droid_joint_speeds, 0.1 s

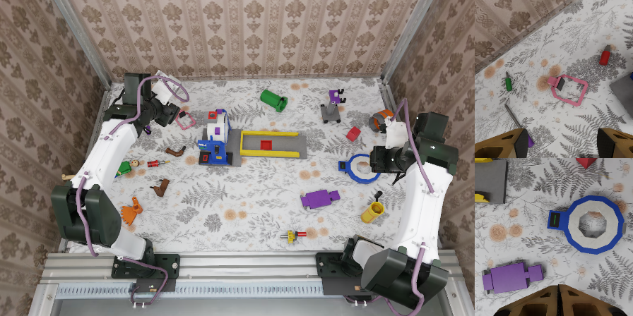R joints -24 63 68 -70 -17 -19, 237 -357 219, 48 9 -87, 0 -99 -10, 0. L joints -7 87 79 -33 3 27, 434 240 234, 72 -16 -68, -46 -84 -30, 45. Camera -158 1 948, 49 3 -87, 0 -100 -3

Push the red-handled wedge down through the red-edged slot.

[0.00, 0.00, 0.00, 0.00, 0.00, 0.00, 1.00, 0.02, 0.74, 0.96, -0.51, 0.13, 0.18, 0.53]
